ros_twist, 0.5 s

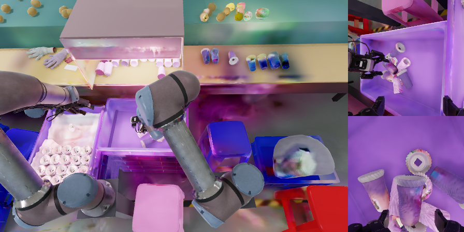R 462 109 -192, 24 4 -97, -82 55 -18, 73. L 478 427 0, 4 -63 -77, 5 77 -63, 88. Camera -150 -45 937, 51 -1 -86, -6 -100 -2

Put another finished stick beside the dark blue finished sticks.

right_twist: {linear: {x: 0.012, y: 0.002, z: -0.049}, angular: {x: 0.00, y: 0.00, z: 0.00}}
right_gripper: {position: 0.073}
left_twist: {linear: {x: 0.000, y: 0.000, z: 0.000}, angular: {x: 0.00, y: 0.00, z: 0.00}}
left_gripper: {position: 0.087}
